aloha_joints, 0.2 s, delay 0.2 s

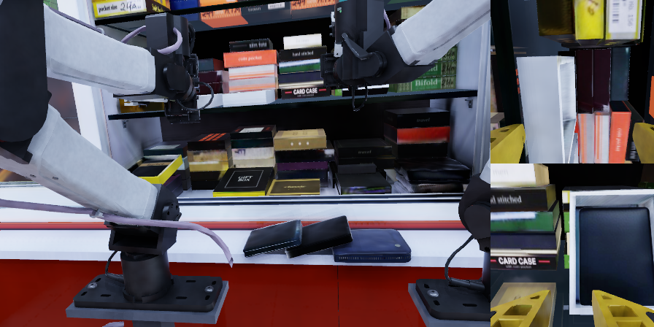R joints 38 70 40 30 41 -1, 359 -84 275, 100 -4 0, -4 -100 0, 28. L joints -8 39 29 4 -21 -91, 302 247 260, 97 23 -8, 9 -1 100, 75. Camera -409 8 257, 96 17 -21, 15 -99 -8
[-0.137, 0.686, 0.514, 0.078, -0.365, -1.581, 0.80, 0.672, 1.216, 0.702, 0.518, 0.710, -0.015, 0.29]

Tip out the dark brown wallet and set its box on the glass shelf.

[-0.158, 0.580, 0.581, -0.091, -0.396, -1.579, 0.81, 0.672, 1.216, 0.702, 0.518, 0.710, -0.015, 0.29]
